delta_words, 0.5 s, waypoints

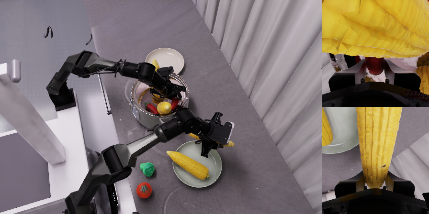R 222 907 435, 63 77 6, 35 -35 87, 38. L 64 972 671, 53 84 8, -83 49 28, 32. Camera 1073, 0 84 54, 100 0 0

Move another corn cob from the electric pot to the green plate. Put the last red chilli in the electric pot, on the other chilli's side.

R right 11 down 72 near 36 tipaway 2 cw 4 tipleft 12 close 38 L right 3 down 16 near 2 tipaway 1 open 13
